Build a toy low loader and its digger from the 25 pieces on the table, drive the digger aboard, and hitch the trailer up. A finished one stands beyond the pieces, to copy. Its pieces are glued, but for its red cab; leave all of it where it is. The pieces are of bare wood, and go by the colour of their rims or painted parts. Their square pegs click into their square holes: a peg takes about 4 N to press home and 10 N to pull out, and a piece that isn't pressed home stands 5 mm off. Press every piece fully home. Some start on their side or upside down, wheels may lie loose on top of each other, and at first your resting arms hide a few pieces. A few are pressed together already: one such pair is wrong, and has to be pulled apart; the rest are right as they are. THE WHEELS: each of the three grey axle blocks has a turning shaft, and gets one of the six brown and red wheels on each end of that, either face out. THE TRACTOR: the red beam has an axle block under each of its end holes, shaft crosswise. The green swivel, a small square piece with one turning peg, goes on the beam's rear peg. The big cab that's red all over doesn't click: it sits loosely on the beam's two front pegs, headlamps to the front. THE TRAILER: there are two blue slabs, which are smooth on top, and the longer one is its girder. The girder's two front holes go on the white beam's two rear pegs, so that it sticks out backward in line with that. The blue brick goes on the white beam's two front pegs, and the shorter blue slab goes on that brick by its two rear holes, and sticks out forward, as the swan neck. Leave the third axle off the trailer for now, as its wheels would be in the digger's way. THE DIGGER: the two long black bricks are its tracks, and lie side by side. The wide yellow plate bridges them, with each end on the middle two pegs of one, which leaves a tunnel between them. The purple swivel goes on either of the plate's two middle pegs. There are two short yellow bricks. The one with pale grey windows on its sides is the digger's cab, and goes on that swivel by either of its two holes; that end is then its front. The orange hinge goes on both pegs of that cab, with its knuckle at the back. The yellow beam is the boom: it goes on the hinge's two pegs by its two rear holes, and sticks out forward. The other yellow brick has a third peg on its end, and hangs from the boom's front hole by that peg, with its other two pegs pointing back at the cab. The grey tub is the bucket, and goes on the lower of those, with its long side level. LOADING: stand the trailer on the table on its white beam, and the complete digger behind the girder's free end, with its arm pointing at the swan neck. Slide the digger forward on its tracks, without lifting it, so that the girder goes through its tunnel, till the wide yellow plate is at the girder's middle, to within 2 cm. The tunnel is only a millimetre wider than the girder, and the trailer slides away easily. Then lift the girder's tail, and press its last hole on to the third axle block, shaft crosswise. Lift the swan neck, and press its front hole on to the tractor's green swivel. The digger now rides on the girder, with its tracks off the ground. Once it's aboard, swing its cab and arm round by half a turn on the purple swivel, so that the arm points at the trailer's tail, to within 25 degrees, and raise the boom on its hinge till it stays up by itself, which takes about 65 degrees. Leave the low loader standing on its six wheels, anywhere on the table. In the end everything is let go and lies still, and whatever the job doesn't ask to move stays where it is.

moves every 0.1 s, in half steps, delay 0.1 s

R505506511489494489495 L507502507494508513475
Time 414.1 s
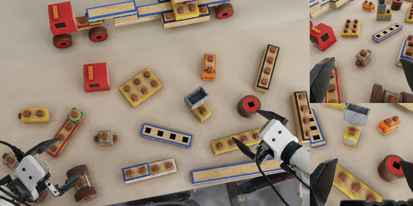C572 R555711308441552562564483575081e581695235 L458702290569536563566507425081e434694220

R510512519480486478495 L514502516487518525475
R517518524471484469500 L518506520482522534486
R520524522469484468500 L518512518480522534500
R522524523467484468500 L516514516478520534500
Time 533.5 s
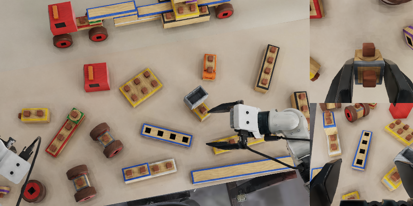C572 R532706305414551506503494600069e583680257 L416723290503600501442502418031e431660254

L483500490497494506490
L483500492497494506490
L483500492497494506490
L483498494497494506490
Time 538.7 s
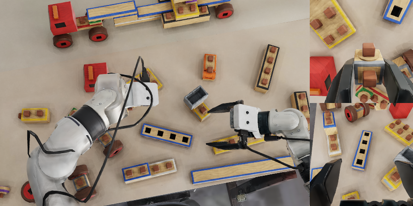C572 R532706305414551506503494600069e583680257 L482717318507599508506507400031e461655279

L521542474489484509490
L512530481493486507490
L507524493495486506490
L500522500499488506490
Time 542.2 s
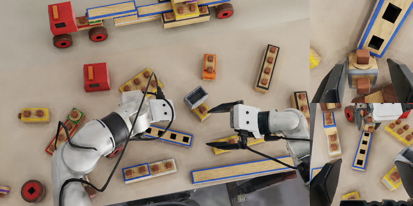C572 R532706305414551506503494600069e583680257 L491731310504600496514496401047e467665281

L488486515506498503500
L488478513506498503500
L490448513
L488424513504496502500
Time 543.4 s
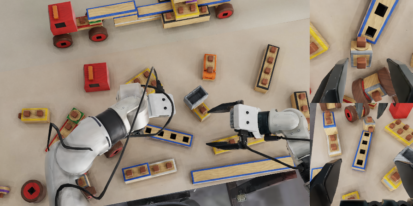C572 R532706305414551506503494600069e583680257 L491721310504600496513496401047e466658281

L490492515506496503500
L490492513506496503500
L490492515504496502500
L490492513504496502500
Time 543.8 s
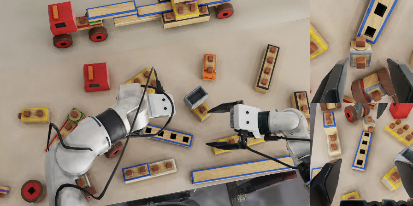C572 R532706305414551506503494600069e583680257 L490721310504600496513495401047e466658281

L490492515506494503500
L490494515506496503500
L490494515506496503500
L490492515506496503500
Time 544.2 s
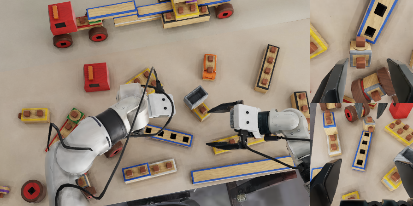C572 R532706305414551506503494600069e583680257 L490721310504600496513495401047e466658280

L490494513506496503500
R482504502501500488486 L470476501506490503529
R463510506501498476486 L449460486506484503528
R455514505499498470492 L444452480504482502515
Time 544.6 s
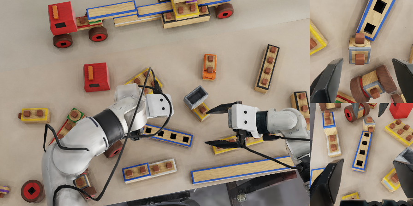C572 R529706306417555505501493600057e582679259 L486718308504600497518497402074e462656279

R457520505497498470500 L443470469502484502500
R457522503497498470500 L437484467502482504500
R455520505498500468500 L430490464504480504500
R457522505498500466500 L432494462504480504500
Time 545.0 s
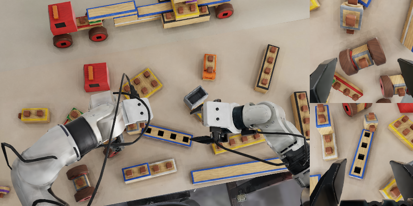C572 R520708307428569503498493600056e579678266 L476714301504600497528496404075e451652274

R457522505498500466500 L430496462504478502500
R461524506498500466500 L432498462502480502500
R461522508498502466500 L430498462502480502500
R463520510500502466500 L430498462502480504500
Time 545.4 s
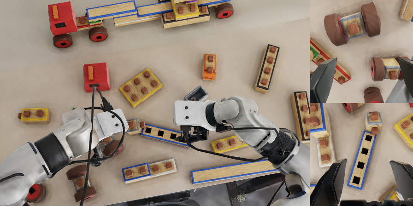C572 R511710308441581501495495600056e571676275 L464714293504600498540497408075e441652265

R462518512500502466500 L428502460502480504500
R466520514500502466500 L428502460500480504500
R466518514500502466500 L426502461502480504500
R466516516502502466500 L426500463501482506500
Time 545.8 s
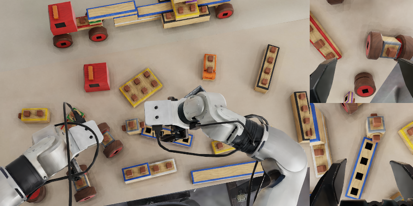C572 R502713308458591499492497600056e558674283 L451714285503600499552497414075e433652254

R464516518502502466500 L426502461501482506500
R466514518504502466500 L426504463499482506500
R472512519503504470500 L429506466500484504500
R484506518505504476500 L446506478500488504500
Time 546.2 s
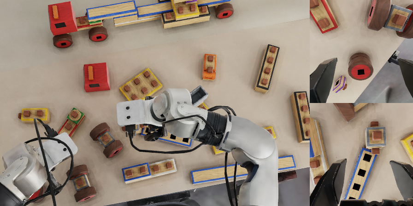C572 R494716309475597498490500599056e545670287 L440714277503600499561497421075e429652243

R486506519504504480500 L456512483499490506500
R482502516506502483500 L463518488499492506500
R482500516506500483500 L463520488499492506500
R488498517506500485500 L467518490502492504500
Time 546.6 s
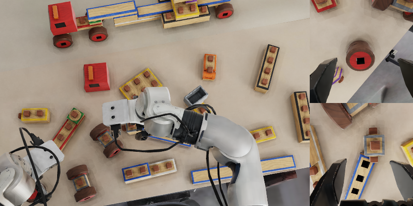C572 R490717310484599497491501600056e535669287 L435716274503600498564497423075e428654238

R492498515505500489500 L468514494502492504500
R492498515507500491500 L470514495502494504500
R490496513507500491500 L472512495499494506500
R490494513507500491500 L473512493499494506500
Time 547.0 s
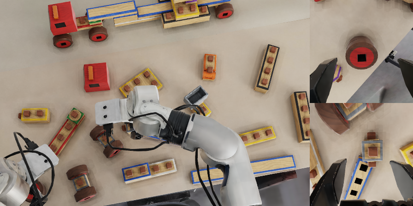C572 R488718310489599497491502600056e530668286 L433718272503600499566497425075e428654236

R492494513507500491500 L473512493499494506500
R496496514507498491500 L474510495500494504500
R498494514507498493500 L478506498500496504500
R503494512507500495500 L482504500499496506500
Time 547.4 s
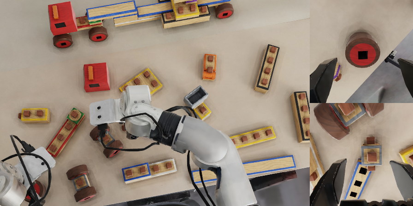C572 R487718311493600497490503600056e526667285 L431720272503600499567497426075e428655235

R503492510508500497500 L484502498499496506500
R501492510508498497500 L484502498499496506500
R501492510506498497500 L488502499
R501494510506500497500 L486502498
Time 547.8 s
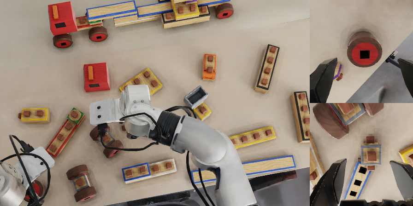C572 R487718311493600497491503600056e526667285 L431720272502600499567498426075e428655235

R501494510506500497500 L486502498
R501492510506498497500 L488502499
R501492510506498497500 L488502499
R501494510508498497500 L488502499
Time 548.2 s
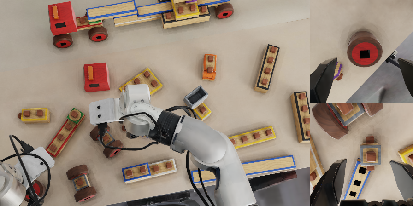C572 R487718311493600496491503600056e526667285 L431720272502600499567498426075e428655235

R501492510508500497500 L488502499
R501492508508500497500 L488502499
R501492510506500497500 L488502499
R501492510506498497500 L488502499
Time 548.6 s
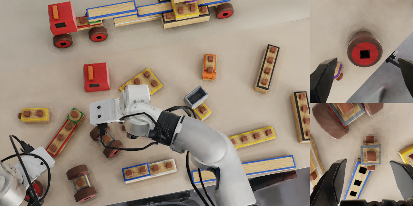C572 R487718311493600497491503600056e526667285 L431720272502600500567498426075e428655235

R501492510506498499500 L488502499
R501492510506498497500 L488502499
R501492510508500497500 L488502499
R501494510508500497500 L488502499
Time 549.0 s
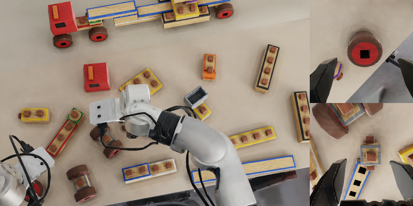C572 R487718311493600497491503600056e526667285 L431720272502600499567498426075e428655235

R501494510506500497500 L490502499
R503492510506500497500 L494500499
R501492510506498497500 L496500500
R501492510506498497500
